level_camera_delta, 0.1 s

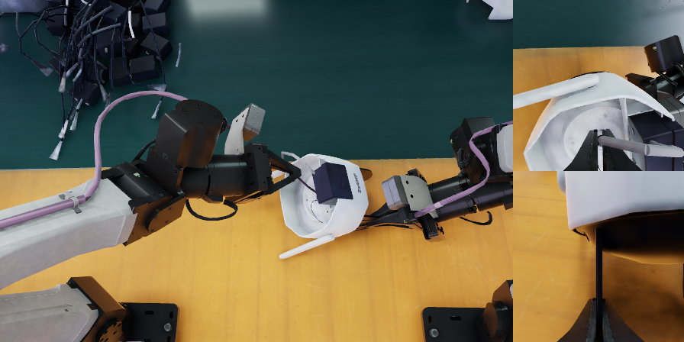R 113 650 172, -89 44 -14, -16 0 99, 3. L -13 573 226, 81 54 20, 57 -82 -8, 3. Camera 690, -10 92 38, 99 11 0

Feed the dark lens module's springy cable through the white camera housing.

R500500500500500500497 L506503496508506494497
